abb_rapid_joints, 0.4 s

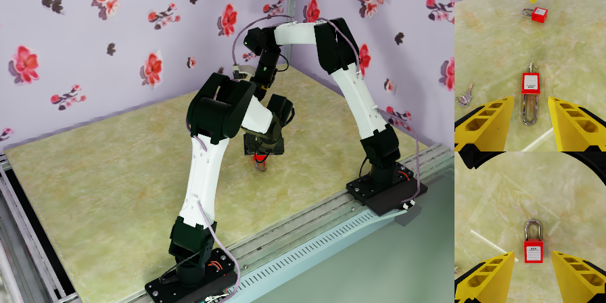R joints 6 134 114 -59 -8 -33, 497 -242 61, 18 16 -97, 61 -79 -1, 55. L joints -65 110 64 -5 -23 -26, 262 -88 60, 60 -35 -72, -50 -87 0, 51. Camera -653 644 900, 67 -45 -59, -56 -83 0
T_ROB_R: MoveAbsJ [5.9,133.6,114.4,-59.3,-8.4,-32.8], vmax, fine, tool0;
T_ROB_R: g_MoveTo 55.4;
T_ROB_L: MoveAbsJ [-65.3,110.3,64.0,-4.6,-22.9,-25.7], vmax, fine, tool0;
T_ROB_L: g_MoveTo 51.3;

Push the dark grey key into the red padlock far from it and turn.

T_ROB_R: g_MoveTo 55.8;
T_ROB_L: MoveAbsJ [-61.9,106.9,58.3,-1.1,-20.1,-22.0], vmax, fine, tool0;
T_ROB_L: g_MoveTo 52.0;
